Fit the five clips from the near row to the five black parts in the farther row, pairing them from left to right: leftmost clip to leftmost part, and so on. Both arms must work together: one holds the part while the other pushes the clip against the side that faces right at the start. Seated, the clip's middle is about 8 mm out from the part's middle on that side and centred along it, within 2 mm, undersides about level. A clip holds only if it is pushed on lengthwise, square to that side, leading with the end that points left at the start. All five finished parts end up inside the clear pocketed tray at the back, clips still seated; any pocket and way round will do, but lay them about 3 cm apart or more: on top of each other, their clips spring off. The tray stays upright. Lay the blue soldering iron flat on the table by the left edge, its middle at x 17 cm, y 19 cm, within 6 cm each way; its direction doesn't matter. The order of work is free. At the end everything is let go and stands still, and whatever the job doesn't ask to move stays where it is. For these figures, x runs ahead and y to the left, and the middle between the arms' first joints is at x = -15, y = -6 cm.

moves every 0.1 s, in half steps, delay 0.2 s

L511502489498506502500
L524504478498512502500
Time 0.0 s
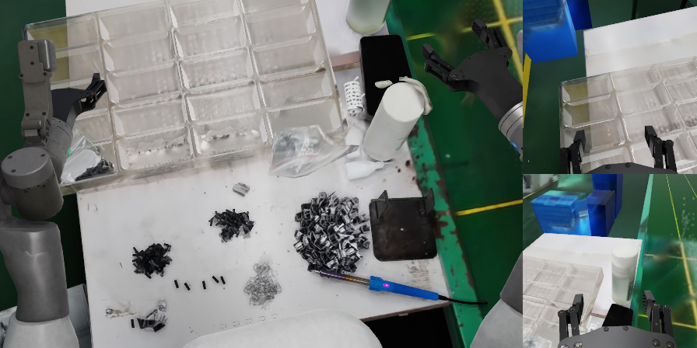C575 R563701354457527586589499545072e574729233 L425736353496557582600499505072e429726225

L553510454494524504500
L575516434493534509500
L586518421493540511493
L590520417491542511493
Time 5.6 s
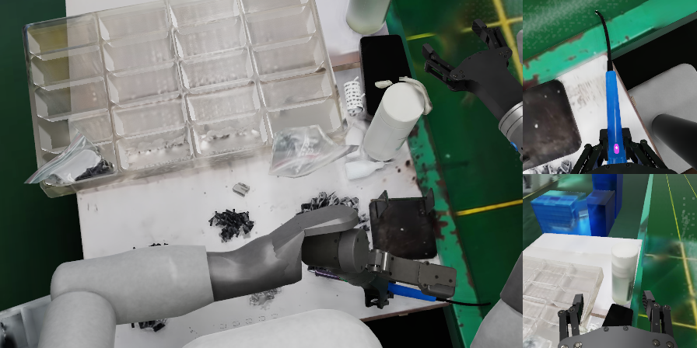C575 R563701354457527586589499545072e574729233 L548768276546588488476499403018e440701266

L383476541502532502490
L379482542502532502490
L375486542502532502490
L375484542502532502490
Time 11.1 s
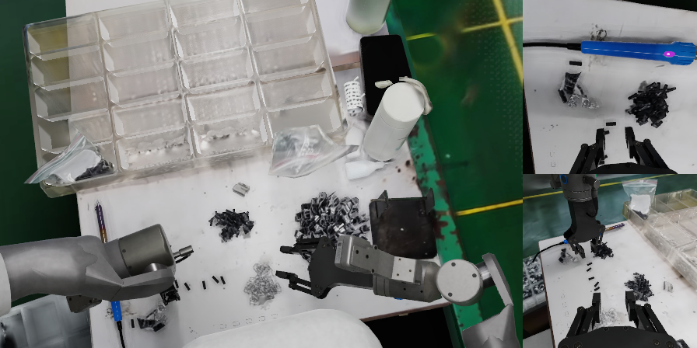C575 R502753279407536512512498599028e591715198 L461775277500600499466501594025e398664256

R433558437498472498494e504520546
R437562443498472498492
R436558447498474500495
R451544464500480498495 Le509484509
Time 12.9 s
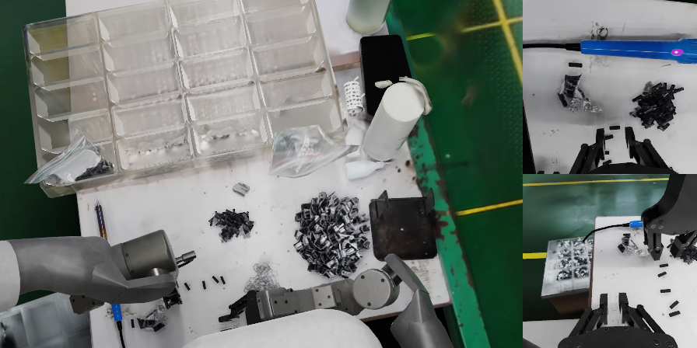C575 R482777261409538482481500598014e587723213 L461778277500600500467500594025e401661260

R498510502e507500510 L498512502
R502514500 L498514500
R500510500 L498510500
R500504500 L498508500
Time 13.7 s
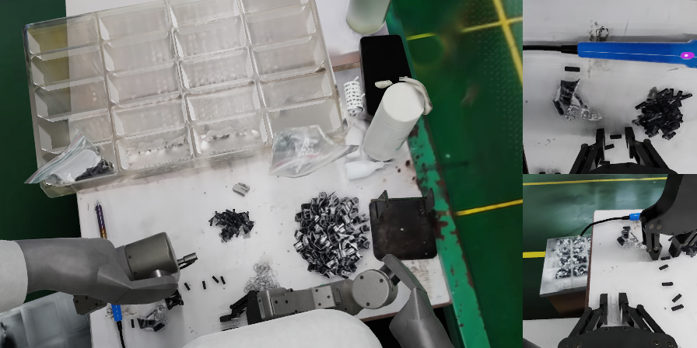C575 R482780261409537482481500598014e587724215 L461782278500600500467500594025e402663260

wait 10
R500502500
R500504500
R500504500
R502504500
R502504500
R502504500
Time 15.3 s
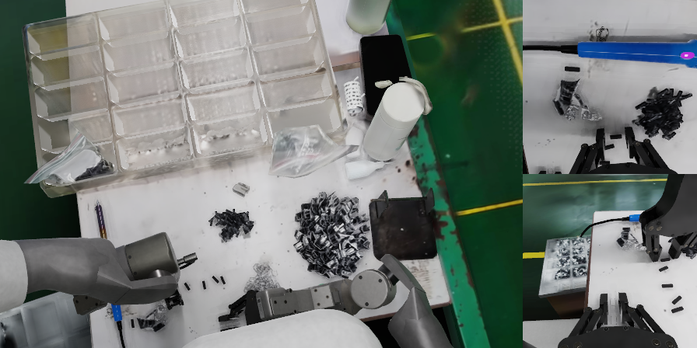C575 R482780261409537482481499598014e587724215 L461782278500600500467500594025e402663260

R502504500
R502504500
R502504500
R502504500
R502504500
R502504500
R502504500
R502504500
R502504500
R502504500498502498486 L498502500500498500482
R502504500498502498486 L498502500500498500482
R502502500500500498495 L500502502500500500491
L500500502500500500495
L500500502500500500495
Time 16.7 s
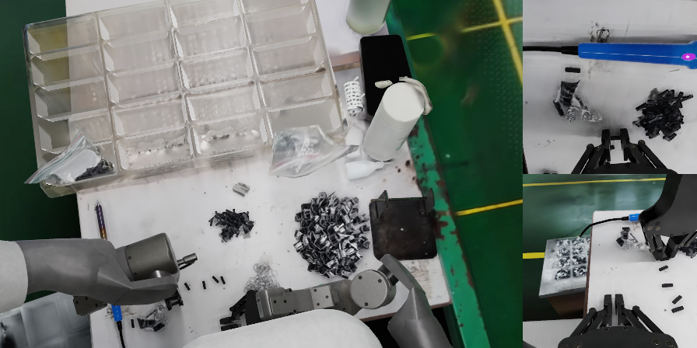C575 R482780261409537482481500598005e587724215 L461782278500600500466500594013e402663260

L500500500500500500495
R504498500 L500492500
R502492498 L500486500
R500484502 L506480496
R496474506 L511478489500504500490
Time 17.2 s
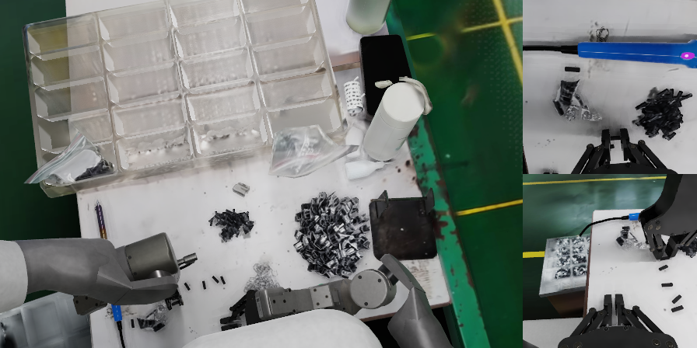C575 R482780261409539482481500598005e587724215 L461781277500600500467500594013e402663260

R489472517 L524480476500510500490
R484476523 L534484467500514500490
R478478530 L541486461500516498490
R478478530 L539488461500514500490
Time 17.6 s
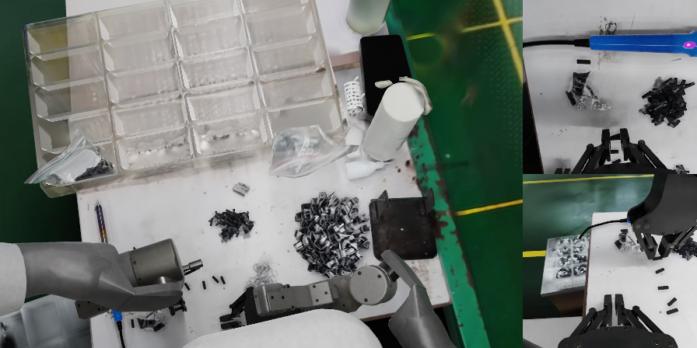C575 R481777263410539482481501598005e587724216 L465777273499600500472500596013e403662261

R484482521500498504496e498506528 L528490472500510500490e522492520
R489486513e504502526 L519494482498508498490e520484519
R494494506 L504496496
R496494502
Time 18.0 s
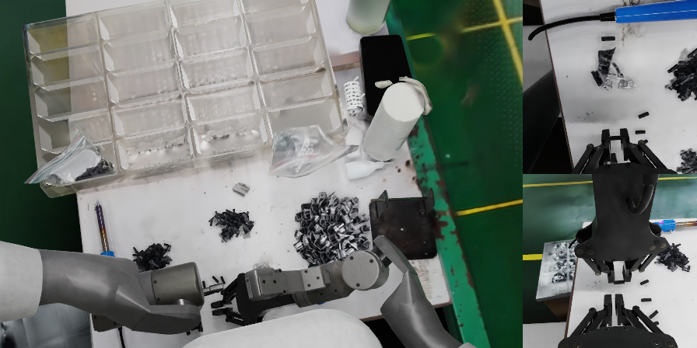C575 R478774268409538482480500598005e586725220 L471776267500600500480500598013e406662264

R498494502
R498494502
R498494502
R498496500
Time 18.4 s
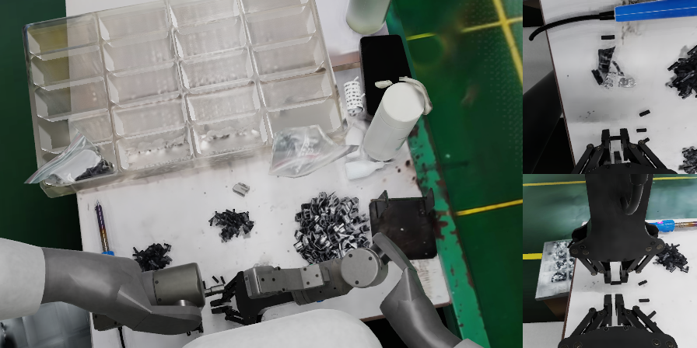C575 R478774268409538482480500598005e586725221 L471775267500600500480500598013e406661264

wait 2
R496498502
R492496503
R490496503
R490498501
R490500499
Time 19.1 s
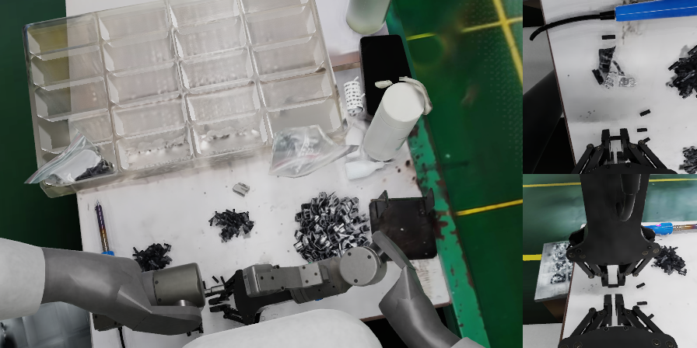C575 R477773269409537482480500598005e586725222 L471775267500600500480500598013e406661264

R490502499
R490500499
R488500499e501500510
R488500499e503500510
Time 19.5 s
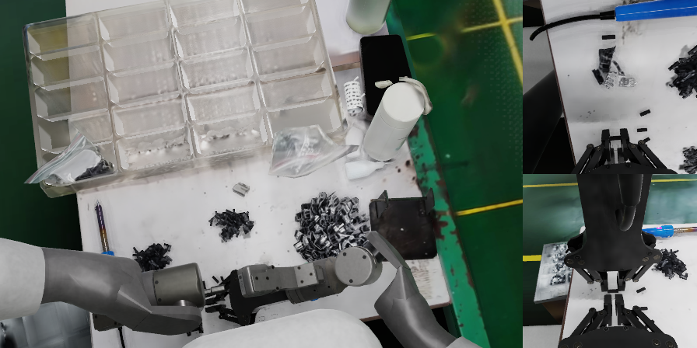C575 R475773268409538482480500598005e585726222 L471775267500600500480500598013e406661264

R492500497
R494500498
hold
hold
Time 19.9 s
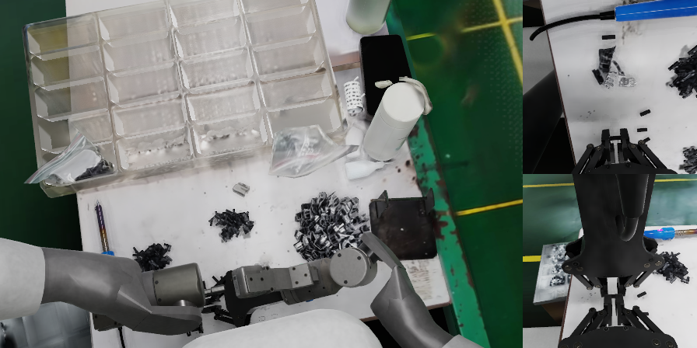C575 R473773268409538482480500598005e585726223 L471775267500600500480500598013e406661264

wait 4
R502498502500500500514
R504498502500500500507
R506500502500500500506
R508500501
R516500501
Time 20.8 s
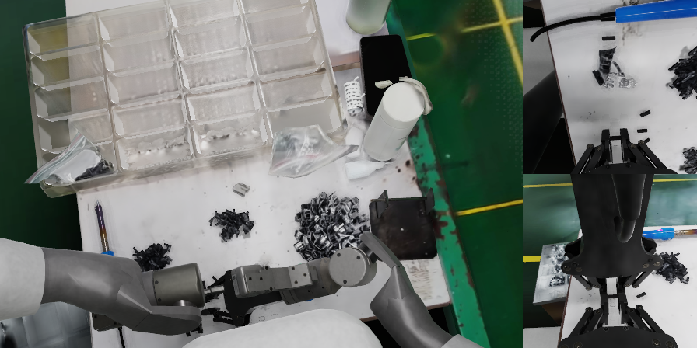C575 R473773268409537482480500598012e585726223 L471775267500600499480501598013e406661264

R522500504
R516502503
R508504501
R504502498
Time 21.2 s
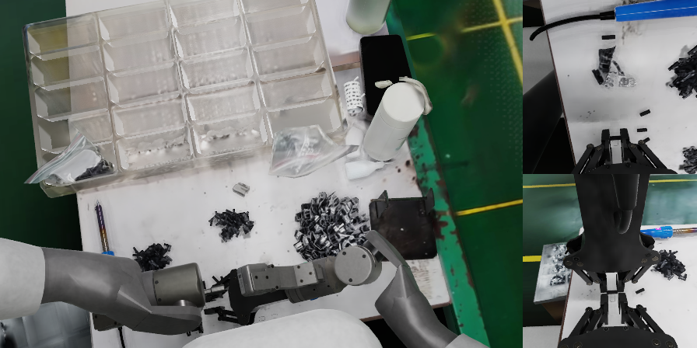C575 R476773269409537482480500598012e586725223 L471775267500600500480500598013e406661264

R506502498
R506502500
R504502500
R504502500
R504502500
R504502500
R504502500
R504502500
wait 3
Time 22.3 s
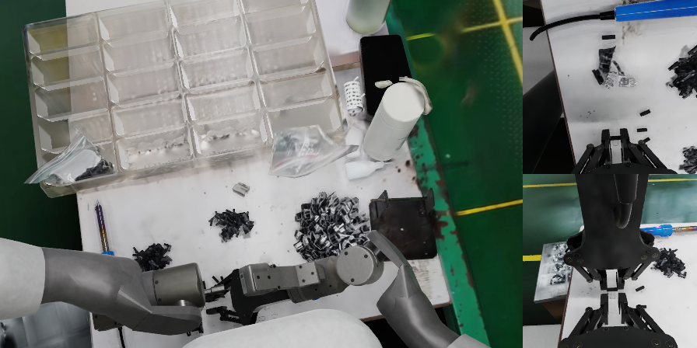C575 R476773269409538482480500598012e587725223 L471775267500600500480500598013e406661264

hold
R511500493 L503498514502492500490
R523502486 L506494530504484500490
R538506477 L511486563506468498490
R548506470 L517480591506454496490e511488509
R542506473 L518476607508448495490e519482517
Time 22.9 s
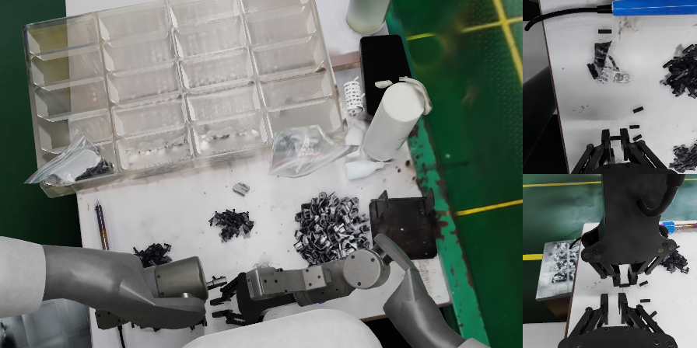C575 R482774265409537481480500598012e590723220 L474773275501600501463499593013e407661265

R531504480500502500500 L519474615512448497490
R513502491 L521474615512446495490
R504502498 L523474613510446495490
L519476611510448495490
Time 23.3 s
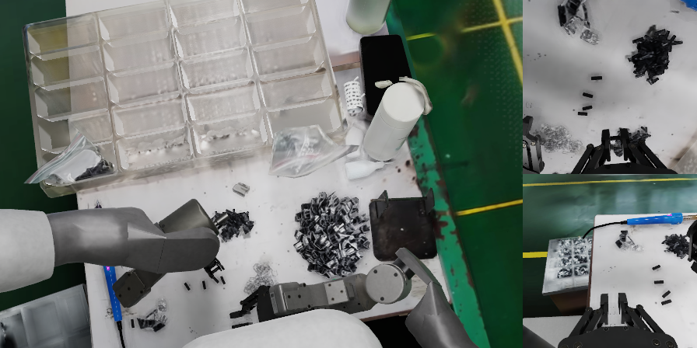C575 R487775262409538482480500598012e594721217 L478768297502600508430496571013e411660268

L519478611510448495490
L513482611508446495490
L511484612510446495490
L505488612510446495490
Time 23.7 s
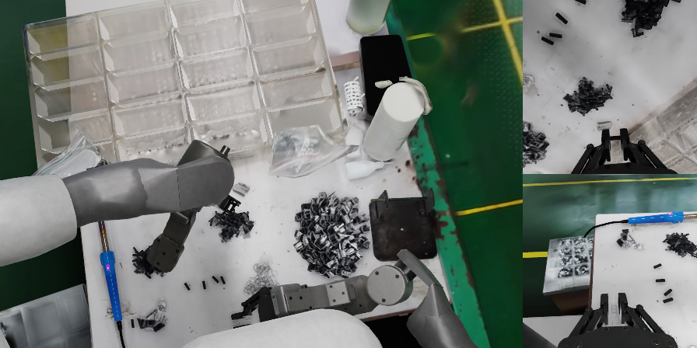C575 R487775262409537482481500598012e595721216 L481764319501599514408496538013e419661273

L501494612508446495490
L497496613508446495490
L497498611508446495490
L495516595508454497490
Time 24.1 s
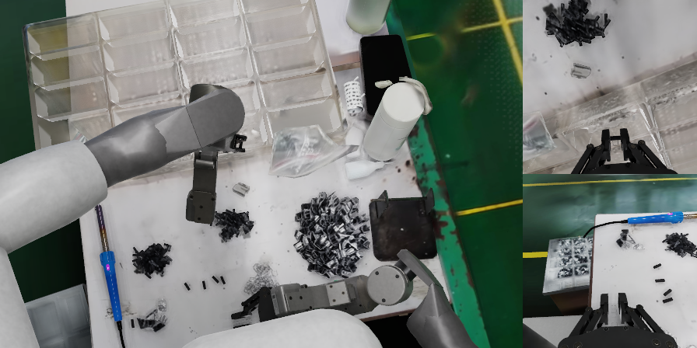C575 R487775262409537482481500598012e595721216 L481762342498598519400498500013e429666277

L496532577506464498490
L494562549502480498490
L495580533500494498490
L491570515
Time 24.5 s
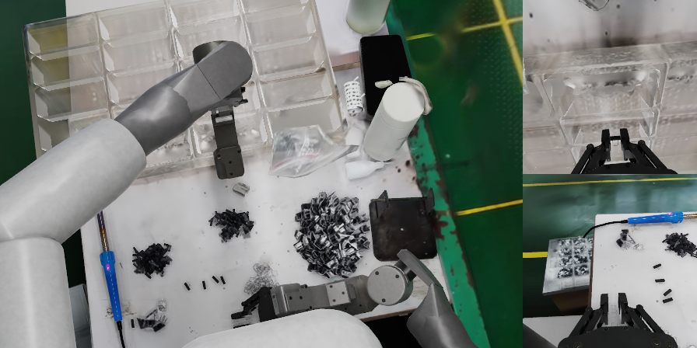C575 R487775262409537482481500598012e595721216 L481770356496597522402501480013e441673279

L492546507
L492530507
L494524504e515528493
L496514502500500502514e508520495
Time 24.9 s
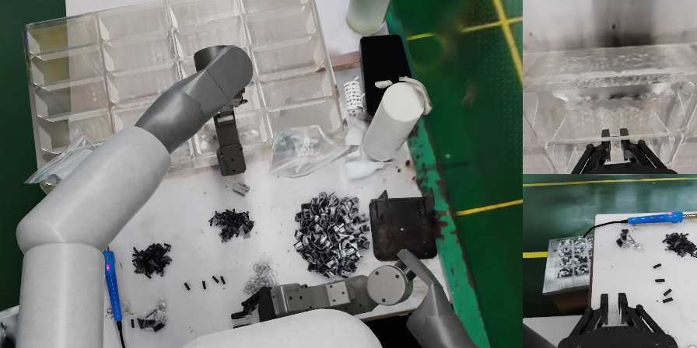C575 R487775262409537482481500598012e595721216 L481779358496598522402501480013e448679279

L504506498500498498509
L500500500500498500506
hold
hold
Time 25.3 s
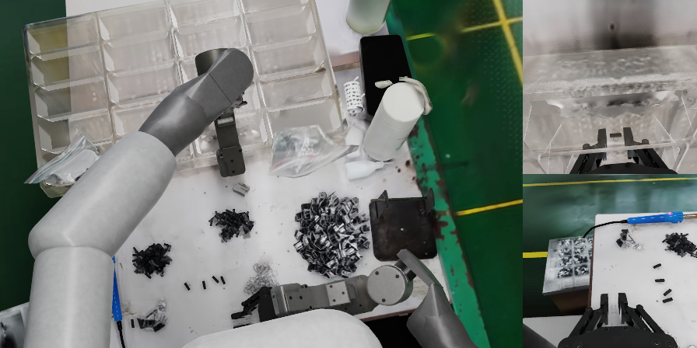C575 R487775262409537482481500598012e595721216 L480780358495597522402500480021e450682278

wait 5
L500484496
L499466492
L499440490
L501424488
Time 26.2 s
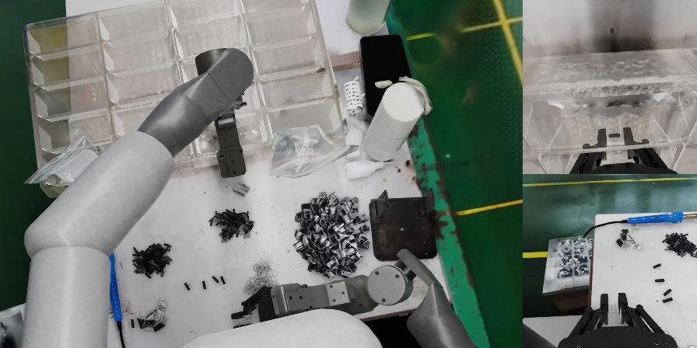C575 R487775262409537482481500598012e595721216 L480776356495598521402499478021e445679278

L503430486500510500500
L505442486498518500500
L504464450496530500500
L504478419494540502500e426480482
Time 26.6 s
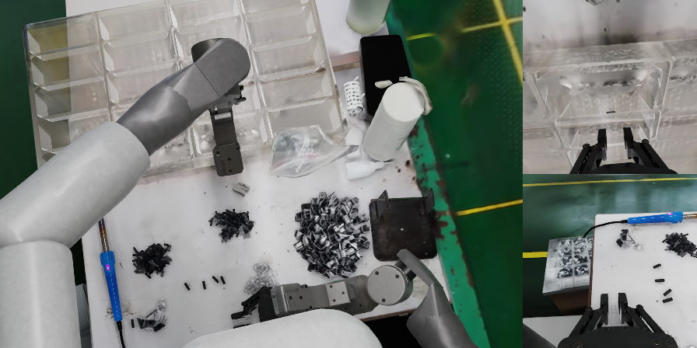C575 R487775262409537482481500598012e595721216 L480765353496598520401499485021e436673278

L501494390492546505500e424486476
L506500377492546503500
L494508370490548503500
L484512371490550503500
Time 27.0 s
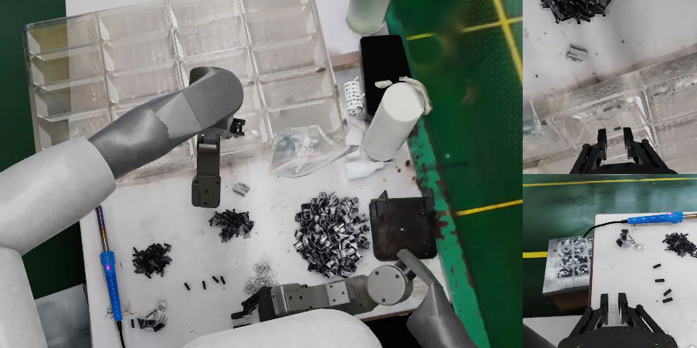C575 R487775262409537482481500598012e595721216 L481763330500599516402497520021e421669273

L470518374490548503500
L462522377488548503500
L452526379488546505500
L449528382490546505500
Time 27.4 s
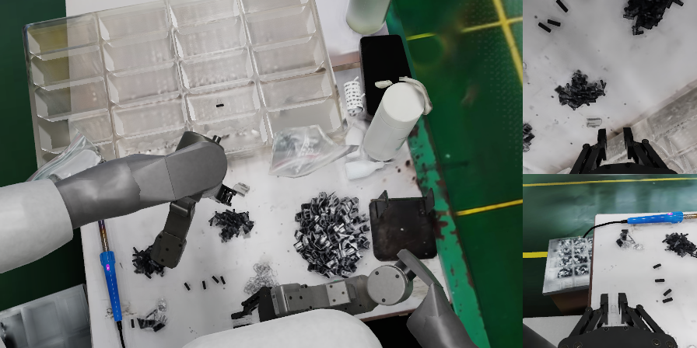C575 R487775262409537482481500598012e595721216 L476766308502600509413497550021e410668266

L455530391490542503500
L464528400488538503500
L478524423490528503500e487484487
L489520441494518500500e498478502
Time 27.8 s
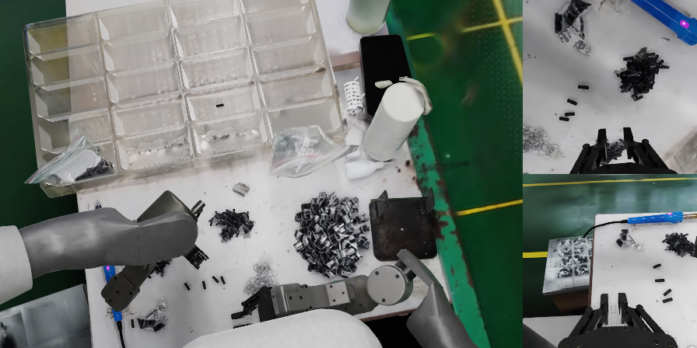C575 R487775262409537482481500598012e595721216 L467772287500600504434498575021e401668259

L495516462498516502500
L501516464496514502500
L502510480498508500500
L501504488e504490506
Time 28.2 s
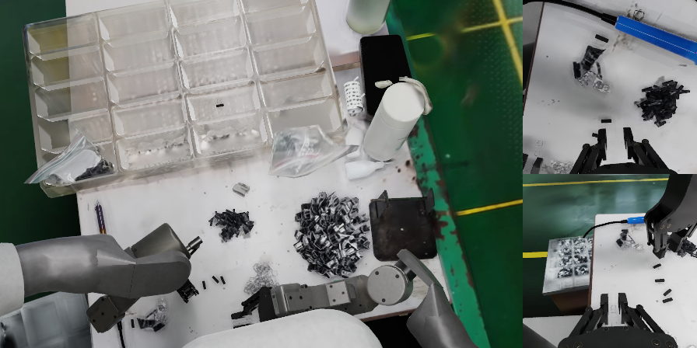C575 R487775262409537482481500598012e595721216 L466776277500600500443499582021e400666258

L500500496e504490506
hold
hold
hold
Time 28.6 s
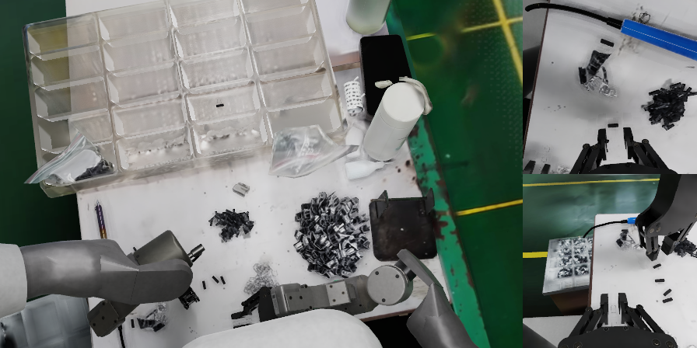C575 R487775262409537482481500598012e595721216 L466776277500600500443500582021e401666259

R500508500 L500508498
R500516500 L500516498
R502514500500502498500 L500514498
R500512498 L500512498e509494509
R500512496 L498514500e511492511
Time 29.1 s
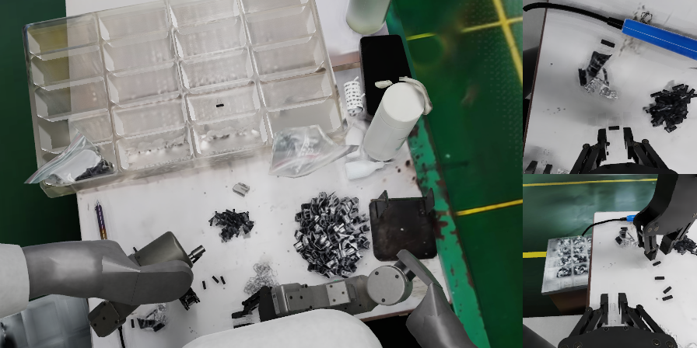C575 R487777263409538483482500598012e594721217 L466779276500600500444500583021e402666260

R500514496 L496512502
R500512498 L498510502
R500512498 L500512500
R500510498 L500510500
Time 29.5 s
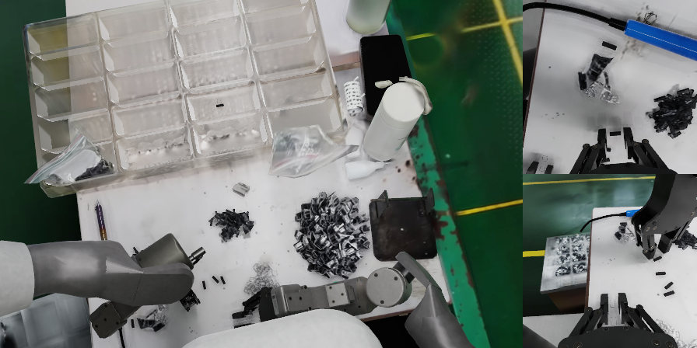C575 R487779262409538483482500598012e593721217 L466780276500600500444500583021e403666261

R500506498 L498508500
L498504500
hold
hold
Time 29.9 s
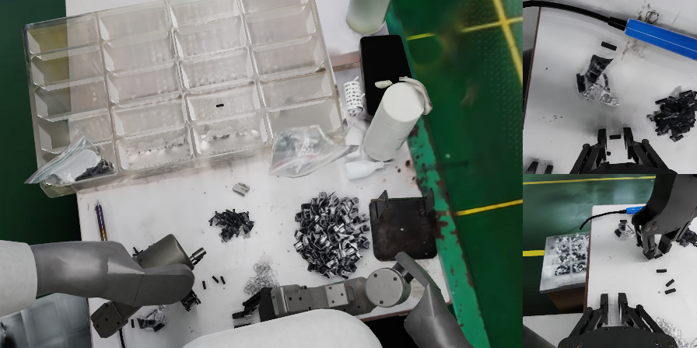C575 R487780262409538483482500598012e593722217 L466782276500600500444500583021e403667261

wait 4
R500502498500500500487 L500502500500500500486
R500502498500500500487 L500502500500500500486
R502500500500500500495 L500500500500500500493
L500500502500500500495
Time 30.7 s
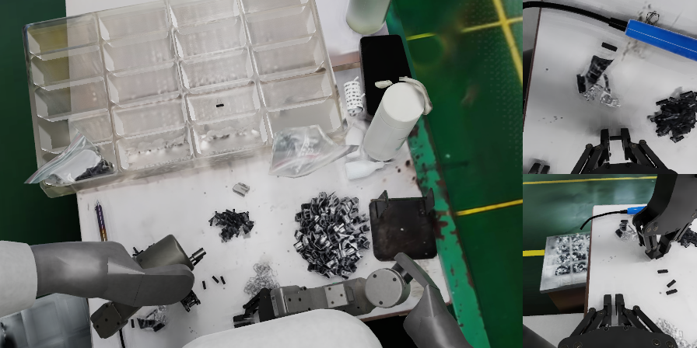C575 R487780262409538483482500598005e593722217 L466782276500600500444500583013e403667261

L500500502500500500495
L500500500500500500495
R500492500 L500492500
R500482500 L500482500
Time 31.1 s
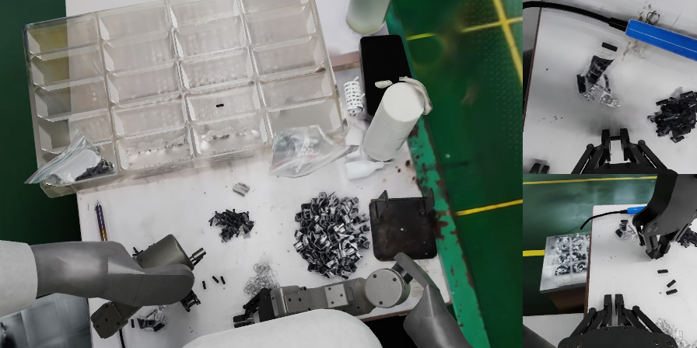C575 R487780262409538483482500598005e593722217 L466782276500600500444500583013e403666261

R487476509 L505478492500512500490
R475476516 L511476483502526500490
R458476527500498502496 L520480468500542500490
R448478532 L525484456500552500490
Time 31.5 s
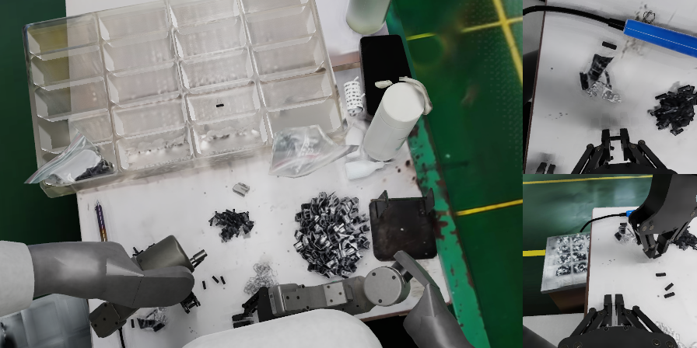C575 R484777264409538483481501598005e591723219 L468778274500600500455500589013e404664262

R458482529 L519488464500540502490
R471488518 L510490473498526502490
R487494507 L505494490500514500490
R494496502 L500498496
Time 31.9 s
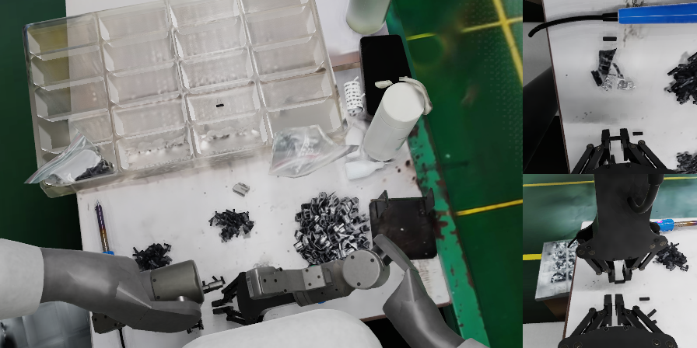C575 R477774268409538482481500598005e588725222 L471776267500600500478500598013e406661264

R498496500
R498496500
R498496500
R498496500
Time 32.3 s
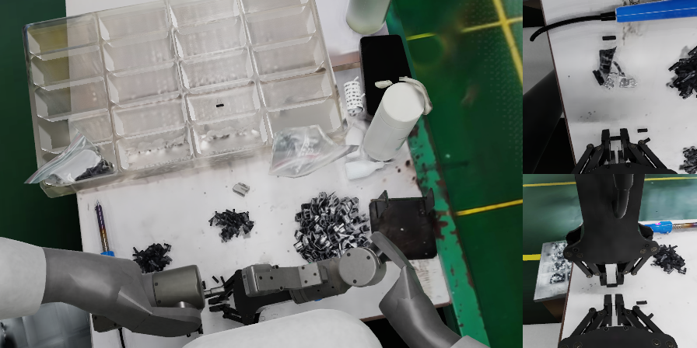C575 R477774269409538482481500598005e587725222 L471775267500600500480500598013e407660265

R498496500
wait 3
R496498498
R492498499
R492498499
R492500499
R490500499
R490500499
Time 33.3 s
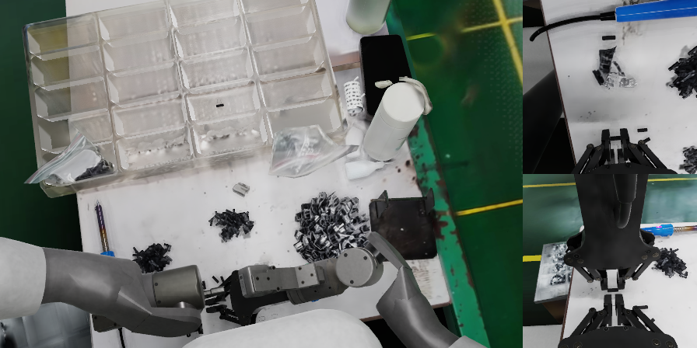C575 R475773268409538482481500598005e586725222 L471775267500600500480500598013e407660265

R490500499
R490500499
R494500500
hold
